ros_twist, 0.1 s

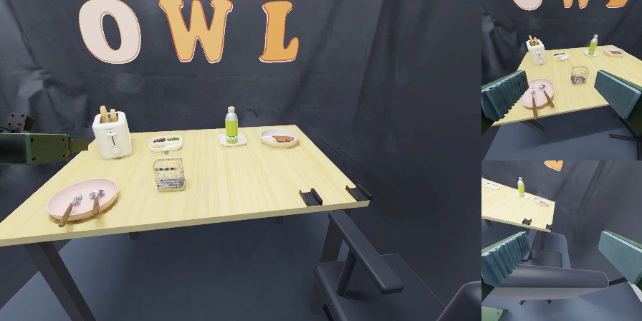R 341 -468 303, 94 1 -34, 13 -94 32, 86. L 540 381 296, 92 4 -38, 3 -100 -3, 86. Base. Camera 130 1 486, 88 3 -48, 3 -100 0

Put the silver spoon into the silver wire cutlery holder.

right_twist: {linear: {x: 0.000, y: 0.000, z: 0.000}, angular: {x: 0.00, y: 0.00, z: 0.00}}
right_gripper: {position: 0.086}
left_twist: {linear: {x: 0.000, y: 0.000, z: 0.000}, angular: {x: 0.00, y: 0.00, z: 0.00}}
left_gripper: {position: 0.086}
cmd_vel: {linear: {x: 0.028, y: -0.005}, angular: {z: -0.05}}
